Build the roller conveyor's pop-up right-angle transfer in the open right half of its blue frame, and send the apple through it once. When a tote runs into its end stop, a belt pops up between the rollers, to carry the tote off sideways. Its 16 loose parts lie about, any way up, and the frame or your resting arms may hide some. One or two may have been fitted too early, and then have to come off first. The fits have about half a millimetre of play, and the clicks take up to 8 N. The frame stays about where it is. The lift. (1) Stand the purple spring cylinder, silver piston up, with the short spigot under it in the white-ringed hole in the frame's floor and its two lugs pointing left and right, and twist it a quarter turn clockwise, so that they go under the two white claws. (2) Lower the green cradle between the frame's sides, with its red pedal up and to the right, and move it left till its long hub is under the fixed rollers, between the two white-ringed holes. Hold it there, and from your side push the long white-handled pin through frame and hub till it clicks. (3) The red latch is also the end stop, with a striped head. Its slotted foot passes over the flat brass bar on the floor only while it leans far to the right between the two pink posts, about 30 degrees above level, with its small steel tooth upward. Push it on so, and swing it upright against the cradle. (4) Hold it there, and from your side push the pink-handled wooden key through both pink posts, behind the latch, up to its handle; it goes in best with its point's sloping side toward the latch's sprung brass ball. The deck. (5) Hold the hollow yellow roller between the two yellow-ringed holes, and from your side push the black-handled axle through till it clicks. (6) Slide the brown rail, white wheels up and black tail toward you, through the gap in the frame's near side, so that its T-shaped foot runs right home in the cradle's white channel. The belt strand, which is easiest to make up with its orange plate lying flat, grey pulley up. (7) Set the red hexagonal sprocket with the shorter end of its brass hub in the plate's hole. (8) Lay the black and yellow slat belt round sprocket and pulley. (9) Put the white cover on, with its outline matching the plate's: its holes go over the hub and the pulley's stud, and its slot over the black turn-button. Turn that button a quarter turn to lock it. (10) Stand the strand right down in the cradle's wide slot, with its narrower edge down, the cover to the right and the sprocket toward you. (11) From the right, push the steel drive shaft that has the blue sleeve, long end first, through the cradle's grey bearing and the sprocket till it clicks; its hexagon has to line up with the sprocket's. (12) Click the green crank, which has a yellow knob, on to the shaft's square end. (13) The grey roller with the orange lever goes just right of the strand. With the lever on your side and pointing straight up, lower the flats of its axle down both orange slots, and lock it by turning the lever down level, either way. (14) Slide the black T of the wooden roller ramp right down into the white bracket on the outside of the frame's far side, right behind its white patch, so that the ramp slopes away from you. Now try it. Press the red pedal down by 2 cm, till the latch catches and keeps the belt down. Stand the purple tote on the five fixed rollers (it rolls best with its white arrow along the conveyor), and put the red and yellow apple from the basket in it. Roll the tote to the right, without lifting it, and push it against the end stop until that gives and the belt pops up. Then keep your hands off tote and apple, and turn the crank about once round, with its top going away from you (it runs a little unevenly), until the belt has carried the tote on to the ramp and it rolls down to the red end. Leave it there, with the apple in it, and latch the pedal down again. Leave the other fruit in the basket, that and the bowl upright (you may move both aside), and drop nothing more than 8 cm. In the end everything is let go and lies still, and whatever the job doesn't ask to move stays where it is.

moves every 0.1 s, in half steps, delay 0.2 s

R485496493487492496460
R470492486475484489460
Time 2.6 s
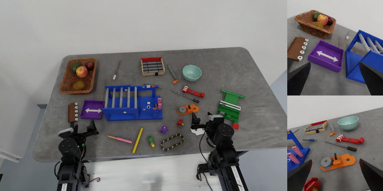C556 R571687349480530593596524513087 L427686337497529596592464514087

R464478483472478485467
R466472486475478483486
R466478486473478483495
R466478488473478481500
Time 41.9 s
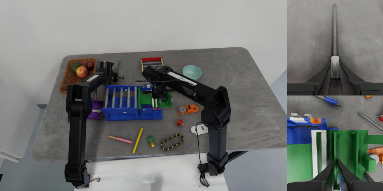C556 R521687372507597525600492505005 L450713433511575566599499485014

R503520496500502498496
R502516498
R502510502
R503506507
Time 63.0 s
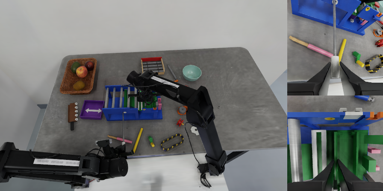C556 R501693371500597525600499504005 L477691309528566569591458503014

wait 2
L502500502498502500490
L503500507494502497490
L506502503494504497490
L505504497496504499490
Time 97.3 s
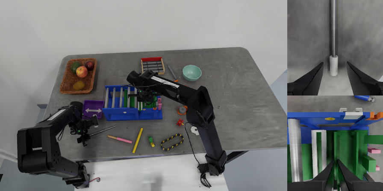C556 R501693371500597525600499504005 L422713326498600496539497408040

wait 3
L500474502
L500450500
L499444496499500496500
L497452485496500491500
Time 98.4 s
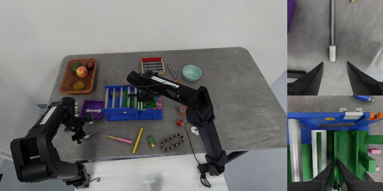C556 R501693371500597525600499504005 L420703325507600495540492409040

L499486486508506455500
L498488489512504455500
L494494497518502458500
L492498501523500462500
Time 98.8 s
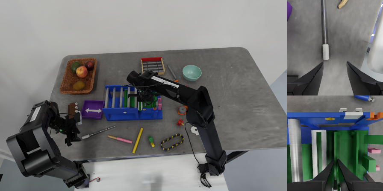C556 R501693371500597525600499504005 L418701322534594495535483408040

L489500502526496466500
L491502503525496472500
L496502499520496477500
L496500501519496483500
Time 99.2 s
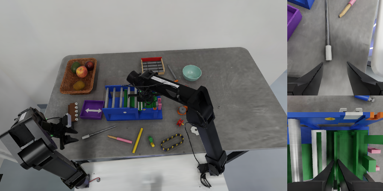C556 R501693371500597525600499504005 L416701322554584509535488407040

L494500501519494485500
L492500501519494485500
L492502501517494487500
L498500500510498492500
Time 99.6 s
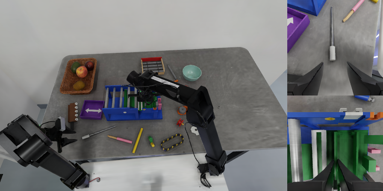C556 R501693371500597525600499504005 L414701323561576522538496408040

L504498499503500494500
L507498497
L507498497
L507498497
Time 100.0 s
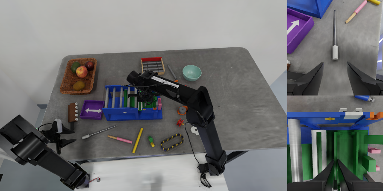C556 R501693371500597525600499504005 L413702324564572527539500408040

L507498497
L505498497
L505498497
hold
hold
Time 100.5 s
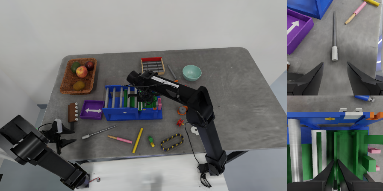C556 R501693371500597525600499504005 L413701323565571527539499408040

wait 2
L509516506502498500500
L520532512
L523540516
L519536518501496504500
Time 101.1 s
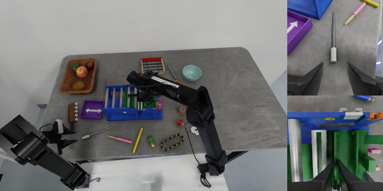C556 R501693371500597525600499504005 L414702323565571527540499408040

L512526514
L508520514
L508518512
L510518510
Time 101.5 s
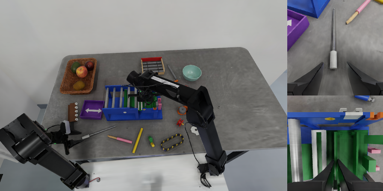C556 R501693371500597525600499504005 L419709325564571528540500408040

L508514510
L506512509
L506512509
L506512509
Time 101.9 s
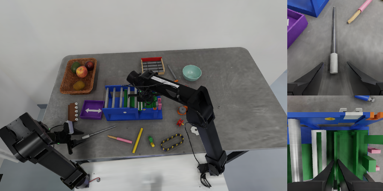C556 R501693371500597525600499504005 L421711326564572528540500409040

L506512509
L503508509
L501506506
L499502504
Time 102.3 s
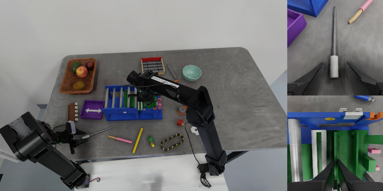C556 R501693371500597525600499504005 L423713327564572528540500409040

hold
hold
hold
hold
hold
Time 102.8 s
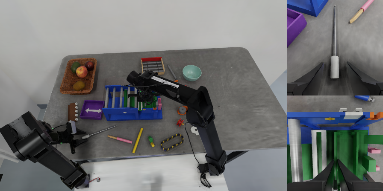C556 R501693371500597525600499504005 L423714327564572528541500409040

L500500502500500500460
L498500500500500500460
L498500500500500500475
L498500500500500500488
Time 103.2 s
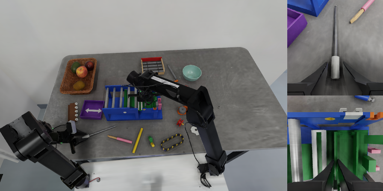C556 R501693371500597525600499504005 L423714328564572529541500409020

L498500500502500500488
L498500500502500500488
hold
hold
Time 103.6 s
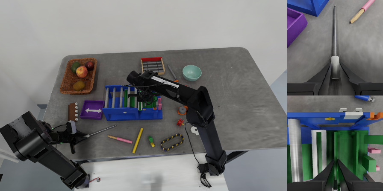C556 R501693371500597525600499504005 L423714328564572529541500409014

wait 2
L502476500
L502452500
L509448497506508503490
L515456495511518508490
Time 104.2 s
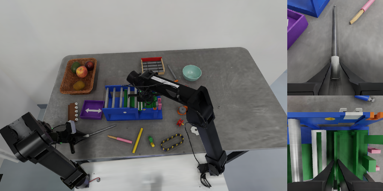C556 R501693371500597525600499504005 L423711328563572529541501409014

L519466493518526511490
L519472493521530516490
L524476492523532518490
L528478489521534518490
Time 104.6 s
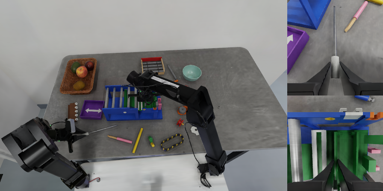C556 R501693371500597525600499504005 L425704327562573529531512406014

L546476490509530516490
L562472493499526514490
L552478493494516509490
L550482495483498505490
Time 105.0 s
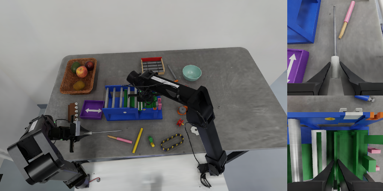C556 R501693371500597525600499504005 L432698327560576526508527404014

L559482500471488505490
L552484505473484503490
L552482505471478503490
L558480502469474503490
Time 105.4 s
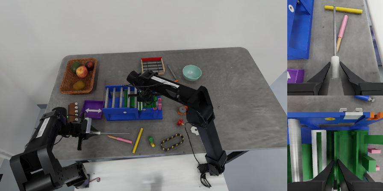C556 R501693371500597525600499504005 L443695325558580516504517402014

L540484505479478502490
L540484503479474502490
L553480501475472502490
L568472496471466501490
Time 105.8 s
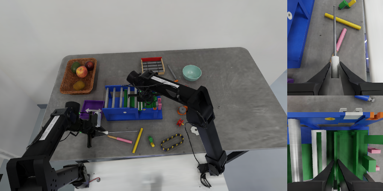C556 R501693371500597525600499504005 L453692324556582508515500401014

L567474492471462503490
L564474485473460505490
L562472483476458508490
L559470478480456509490
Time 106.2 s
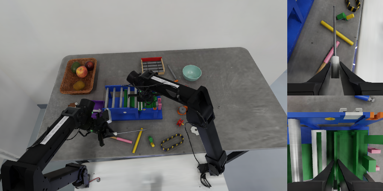C556 R501693371500597525600499504005 L465689320554584501531481407014

L555470475484454509490
L549470474491450506490
L545468476495448505490
L536464478500446502490
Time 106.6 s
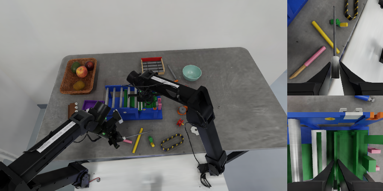C556 R501693371500597525600499504005 L476685312548588500552471420014

L530462481504446499490
L523458488512448492490
L518454493514448488490
L512452500517448483490
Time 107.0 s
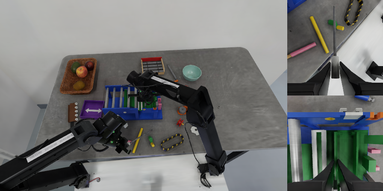C556 R501693371500597525600499504005 L482680304544589510573471438014

L508450503518450479490
L503446509521454475490
L498446512521456473490
L496446513520456469490
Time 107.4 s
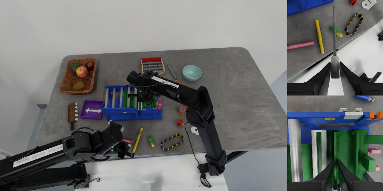C556 R501693371500597525600499504005 L484674301546585527584469456014

L493446515518458467490
L493448515515460462490
L493450515513462462490
L494452513511464459490
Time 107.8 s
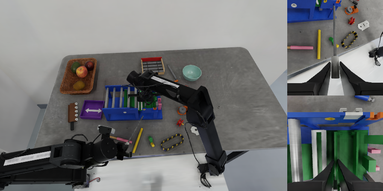C556 R501693371500597525600499504005 L483666300551574544586458471014

L494454513512464457490
L496460513510464455490
L499466514508464455490
L503502515507468471490
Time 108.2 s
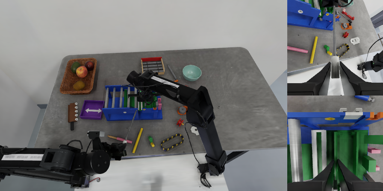C556 R501693371500597525600499504005 L482661300556561556580442484014

L505536515508472487490
L508550512507478497490
L504550513507482505490
L497552516506486511490
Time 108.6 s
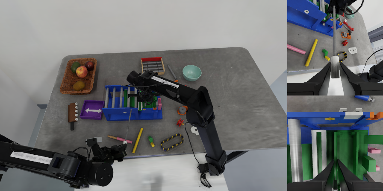C556 R501693371500597525600499504005 L482666301552555565576435494014

L495556517505488515490
L491552517505490515490
L491544515503492515490
L490534512502494511490
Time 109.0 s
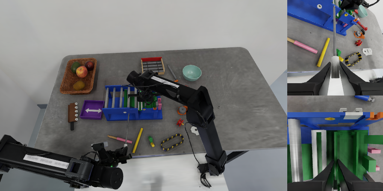C556 R501693371500597525600499504005 L481680303540560569584445499014

L494526511503494509490
L496518511505496507490
L500508510506496503490
L499500514506496499490
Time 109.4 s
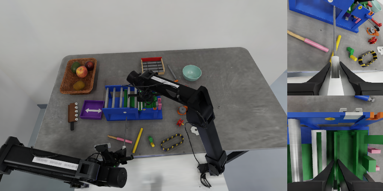C556 R501693371500597525600499504005 L478689304532566569589455502014

L501498518506498499490
L500496520506498499490
L502494521506498499490
L500494520506498499490
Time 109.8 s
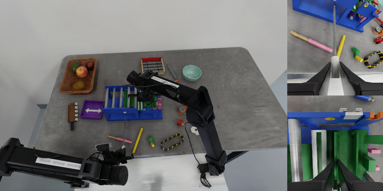C556 R501693371500597525600499504005 L477691305528567569591458503014

L500496520506498499490
L503494515507498497490
L506490511507498495490
L504486509507498495490
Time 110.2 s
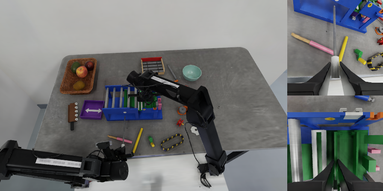C556 R501693371500597525600499504005 L476693307527568569592460504014

L504486509507498495490
L503488509507498495490
L503488509507498497490
L503488509507498497490
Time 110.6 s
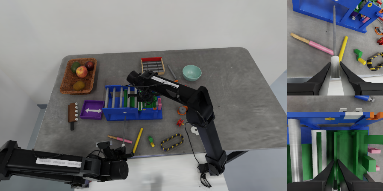C556 R501693371500597525600499504005 L476693308527568568591460504014

L501490506
L501494504
L502496502
hold
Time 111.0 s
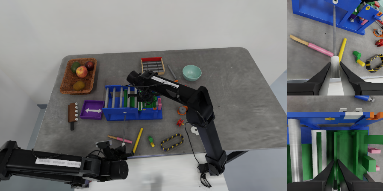C556 R501693371500597525600499504005 L477692308527566570591459503014

hold
hold
L501498506
L502496511504498499490
L503498509
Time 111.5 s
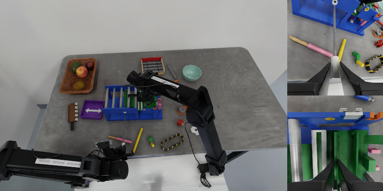C556 R501693371500597525600499504005 L477692309528565571591458503014

L501500504
L500504502
L498504502
L498504500
